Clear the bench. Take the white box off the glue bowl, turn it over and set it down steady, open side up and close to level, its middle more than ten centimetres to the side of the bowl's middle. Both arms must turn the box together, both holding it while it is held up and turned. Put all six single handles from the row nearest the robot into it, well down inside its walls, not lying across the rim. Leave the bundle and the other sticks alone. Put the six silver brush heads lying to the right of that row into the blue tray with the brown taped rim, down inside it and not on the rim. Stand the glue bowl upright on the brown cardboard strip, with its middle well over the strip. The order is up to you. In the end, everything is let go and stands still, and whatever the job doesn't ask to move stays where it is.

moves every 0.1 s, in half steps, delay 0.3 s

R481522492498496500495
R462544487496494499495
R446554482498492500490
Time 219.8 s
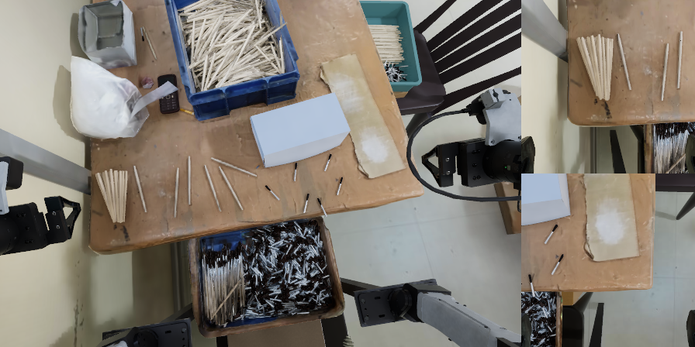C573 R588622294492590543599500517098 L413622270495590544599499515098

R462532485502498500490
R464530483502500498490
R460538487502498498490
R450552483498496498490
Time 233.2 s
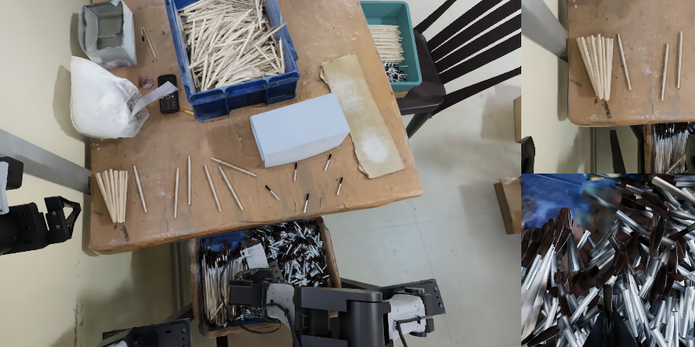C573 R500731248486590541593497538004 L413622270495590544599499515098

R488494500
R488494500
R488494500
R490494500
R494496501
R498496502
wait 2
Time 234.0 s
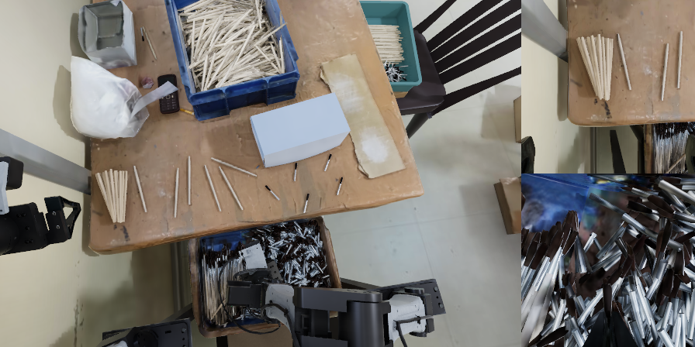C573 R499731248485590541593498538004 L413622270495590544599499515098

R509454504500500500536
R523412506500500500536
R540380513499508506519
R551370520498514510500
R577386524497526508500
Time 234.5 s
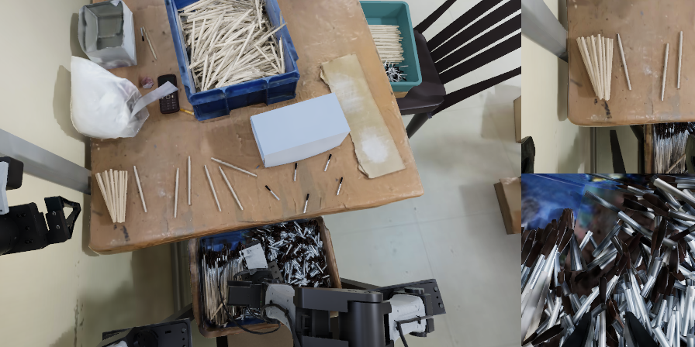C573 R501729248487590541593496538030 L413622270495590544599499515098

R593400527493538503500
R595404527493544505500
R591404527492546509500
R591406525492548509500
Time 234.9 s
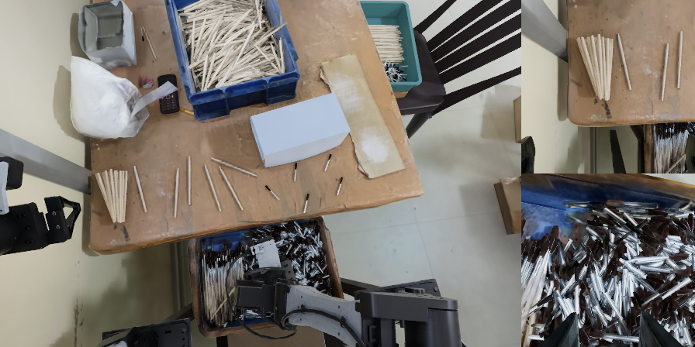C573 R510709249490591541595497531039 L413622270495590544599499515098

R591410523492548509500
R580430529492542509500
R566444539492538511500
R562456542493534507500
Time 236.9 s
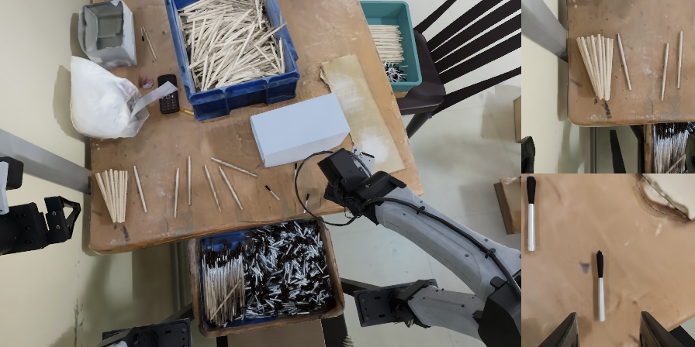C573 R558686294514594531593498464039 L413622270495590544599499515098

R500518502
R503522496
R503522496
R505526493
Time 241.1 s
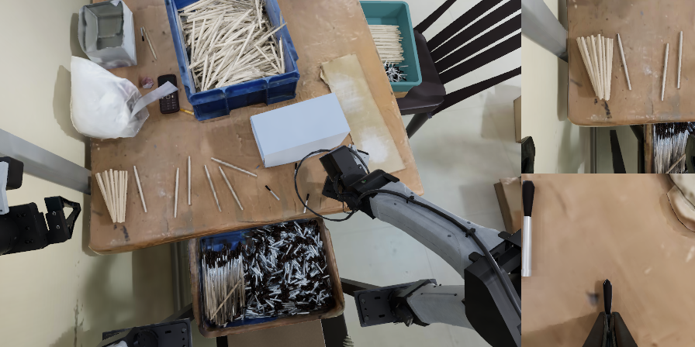C573 R557692298510594532595501468004 L413622270495590544599499515098

R493468474496502497505
R475432459
R452430453506496501500
R420434473521492510500
R418446471523490510500
R444460482517496507500
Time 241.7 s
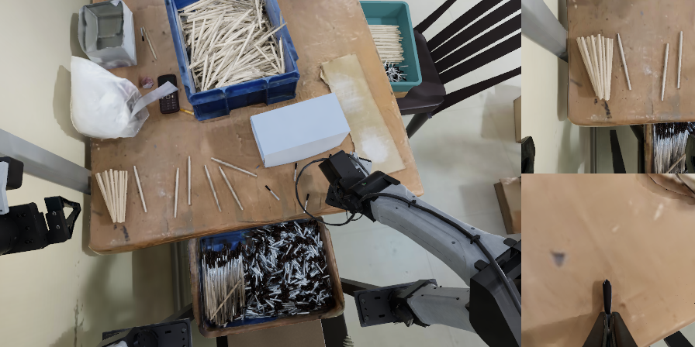C573 R559691289515596523595493469004 L413622270495590544599499515098

R449466477515494507500
R448470464515490505500
R438472450515484505500
R456476463513490504500
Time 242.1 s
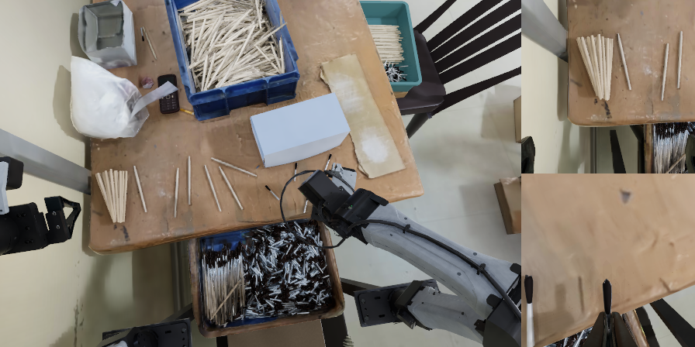C573 R548686283510595529597497477004 L413622270495590544599499515098

R462480461512492502500
R458482452512490502500
R448480440511484504500
R463482459511490504500
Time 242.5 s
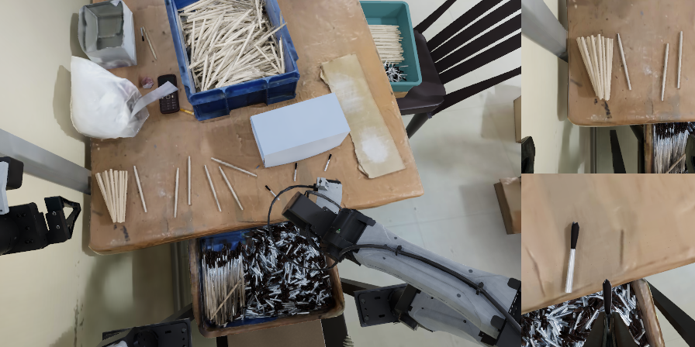C573 R539685275506594532599499487004 L413622270495590544599499515098

R462486461511492504500
R455490455513490504500
R443494443511484504500
R458494462509490504500
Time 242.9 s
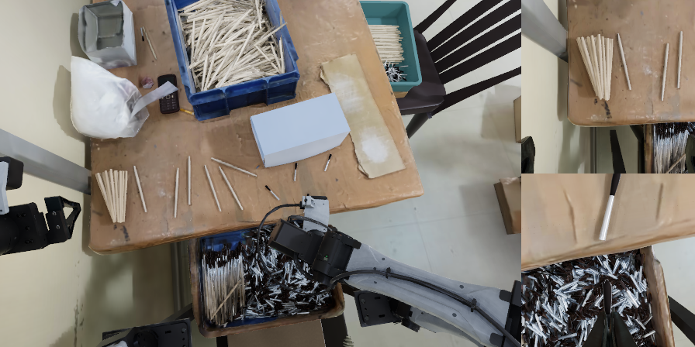C573 R532684266503594535600498497004 L413622270495590544599499515098

R454508471509492504500
R444518472511488506500
R432530463511482506500
R448516474511488506500
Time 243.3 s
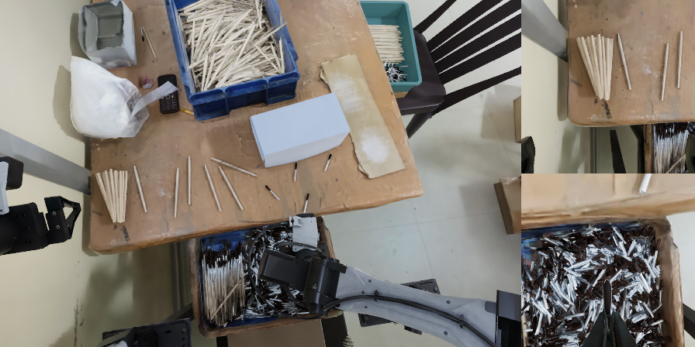C573 R526686257500593536600497507004 L413622270495590544599499515098

R453524481511488506500
R444534486511486508500
R443552479511482504500
R464538483508484499500
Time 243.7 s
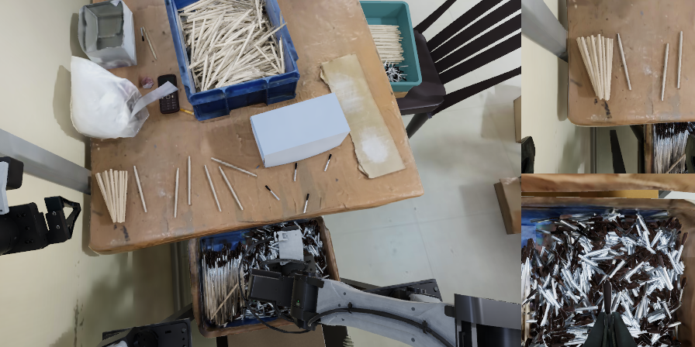C573 R519692252496592538599498516004 L413622270495590544599499515098

R464538483508486499500
R454542484510488502500
R447556476508486501500
R452534483508490503500
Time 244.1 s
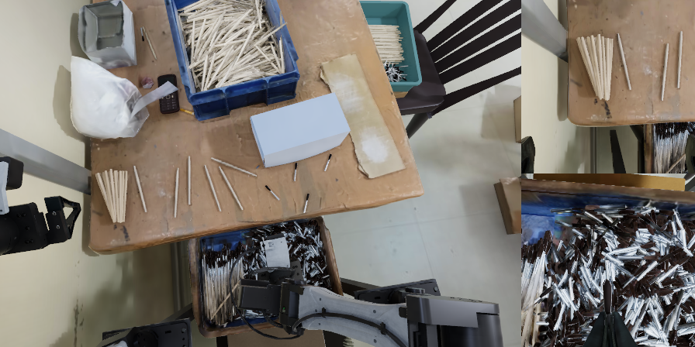C573 R512701249491592539597499523004 L413622270495590544599499515098

R442528485507494507500
R432534483508496510500
R430548481506498509500
R446536484507500507500
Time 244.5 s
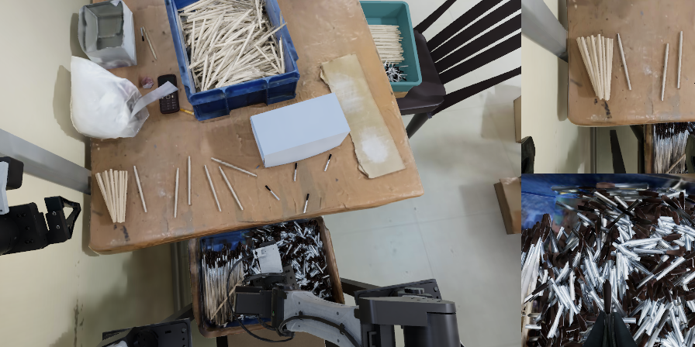C573 R509711245492592540596496529004 L413622270495590544599499515098

R453528489506502509500
R454522494506502513500
R456522494506502511500
R464520496506502509500
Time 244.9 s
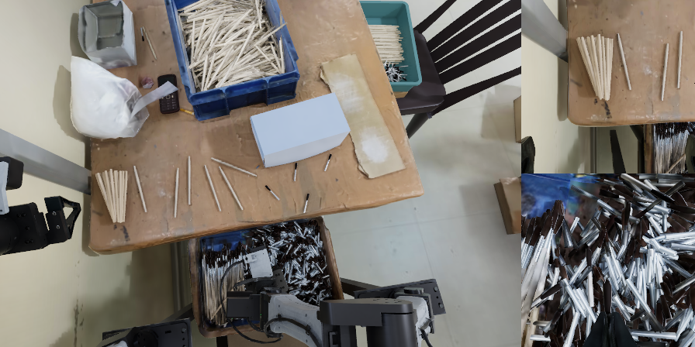C573 R504721243492591540595494531004 L413622270495590544599499515098

R462514495506502509500
R462508495506502511500
R462504495506500511500
R464504496506500511500
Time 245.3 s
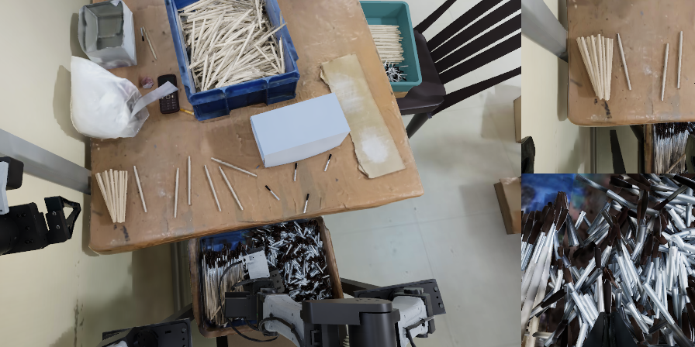C573 R502727242492591540595495530004 L413622270495590544599499515098

R465504494504500509500
R467504494504500509500
R464500496504500509500
R466496496504500509500
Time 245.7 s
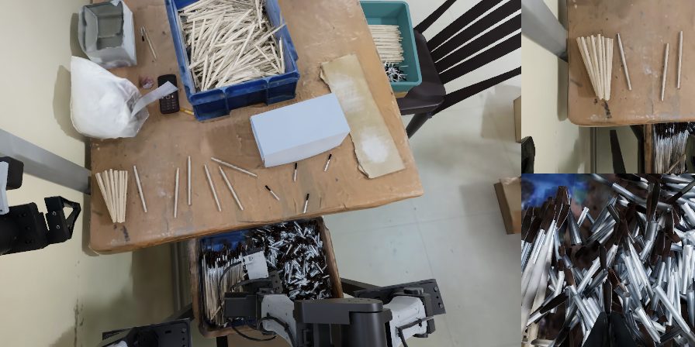C573 R501730242492591540595495530004 L413622270495590544599499515098

R466492496504500511500
R470490495504502509500
R470490495504502509500
R472490495504500509500
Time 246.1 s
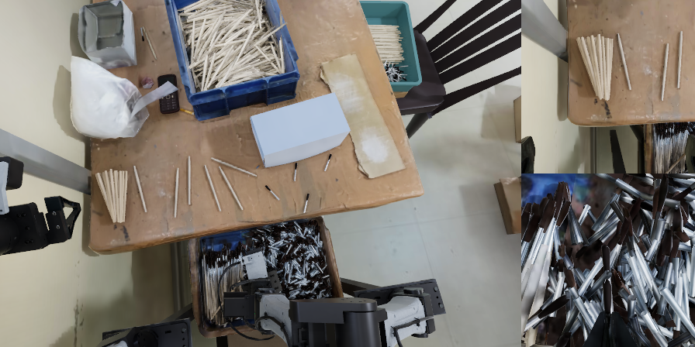C573 R501731242492591540595495530004 L413622270495590544599499515098

R472490495504500509500
R472490495504500509500
R472492495505500507500
R472492495505500507500
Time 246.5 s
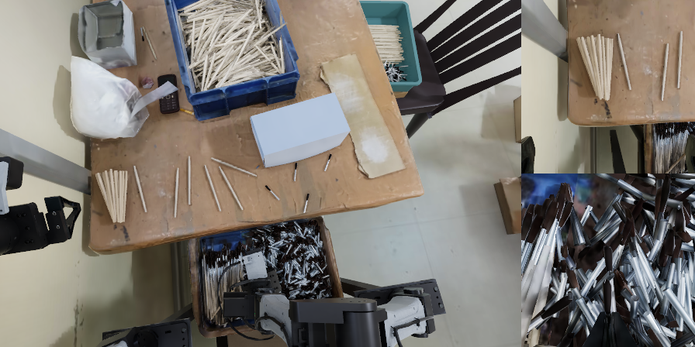C573 R500731242491591540595496530004 L413622270495590544599499515098

R472490495504500509500
R472490495504500509500
R474490495505500507500
R472490495505500507500
R472490495504500509500
R472490495504500509500
R472490495504500509500
R474490495505500507500
R474490495505500507500
R472490495504500509500
R472490495504500509500
R474490495505500507500
R472490495505500507500
R472490495504500509500
R472490495504500509500
R474490495505500507500
R482446501505500507536
R491402506504500509536
R503364517504510513519
R514350523501520514500
R528358534499532514500
R540370538496542513500
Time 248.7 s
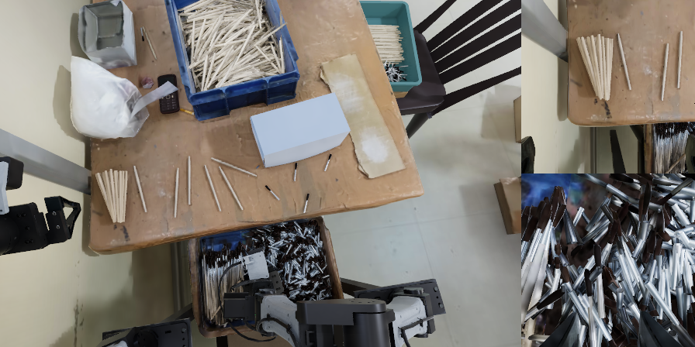C573 R503725242493591540595494530039 L413622270495590544599499515098

R544374537495546515500
R545374535495546515500
R542382546495546517500
R536386559494546519500
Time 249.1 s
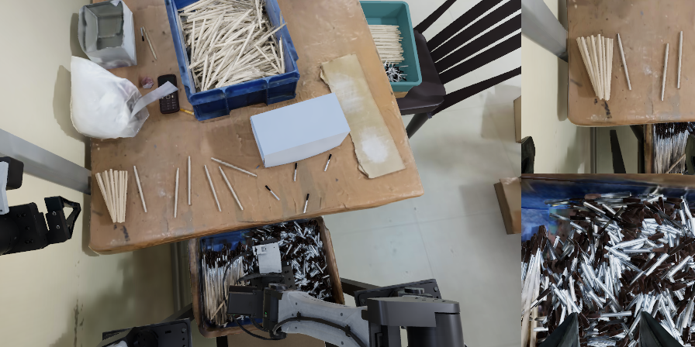C573 R511703247500592540599493516039 L413622270495590544599499515098

R520412571496542522500
R511436575498534520500
R511456575499528516500
R501464551500518512500
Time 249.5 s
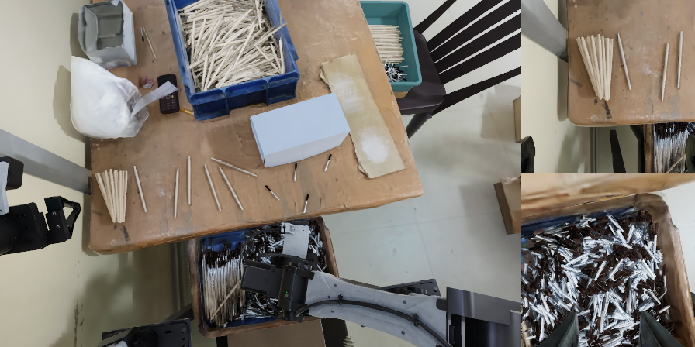C573 R524687256511593535599492491039 L413622270495590544599499515098

R498466555502506513500
R498470565504500513500
R507474583504498511500
R497474562506494511500
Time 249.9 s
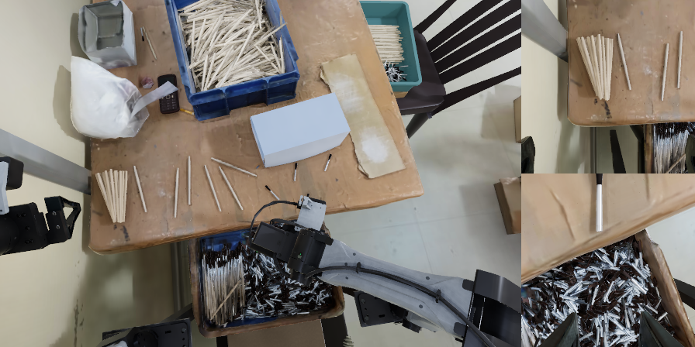C573 R530684266514594531597494475039 L413622270495590544599499515098

R494488556506492509500
R490498553506492509500
R500508553505494507500
R507516542502494502500
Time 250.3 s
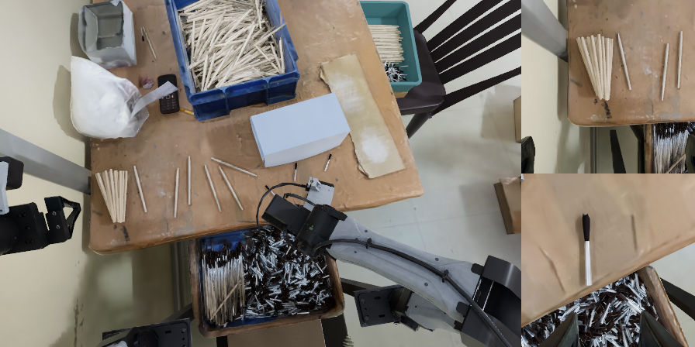C573 R534684276513595529596495472039 L413622270495590544599499515098

R506516525500494500500
R502520513
R495520505
R495520503
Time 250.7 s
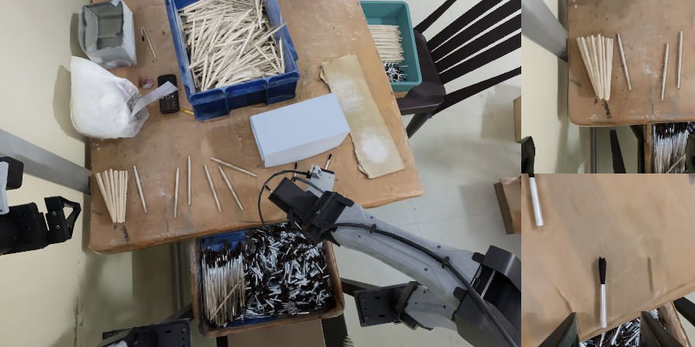C573 R535686284509594532596500473039 L413622270495590544599499515098

R496518501
R495516503
R495516503
R495516503
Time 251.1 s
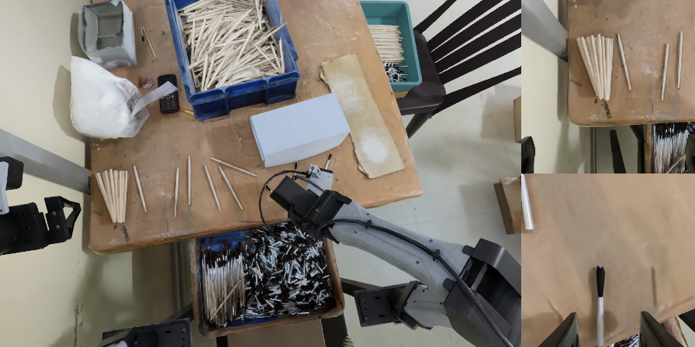C573 R535689285509595531597499475039 L413622270495590544599499515098

R495512503
R495508503
R495504503
R495504503
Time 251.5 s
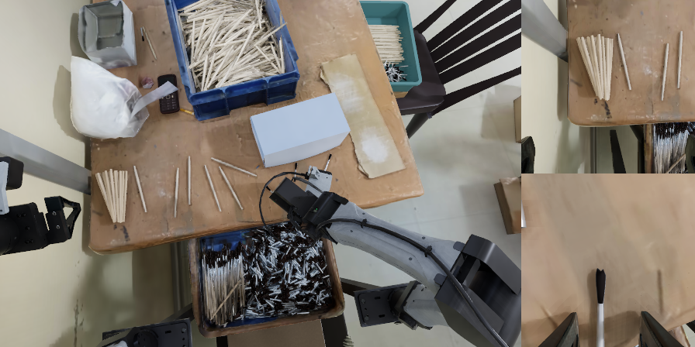C573 R535692285509595531597499475039 L413622270495590544599499515098

R498504502
R498504502
R498504502
R498504502
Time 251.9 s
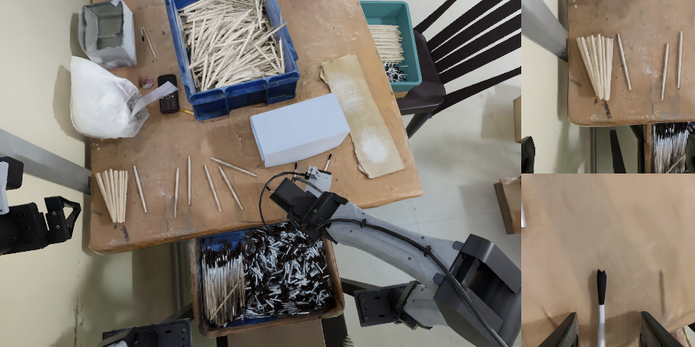C573 R535692285509594532597499475039 L413622270495590544599499515098

R498504502
R498504502
R498504500
R500504500500500500495
R500504500500500500495
R500504500498500498490
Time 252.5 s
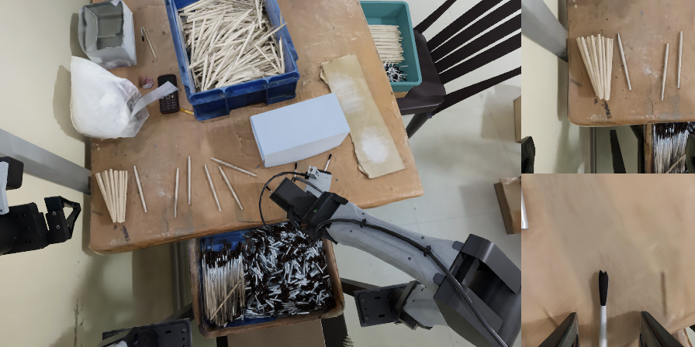C573 R535692285508594532597500475039 L413622270495590544599499515098

R502504498498500498490
R500504498498500498490
R502504498498500498490
R502504498498500498490
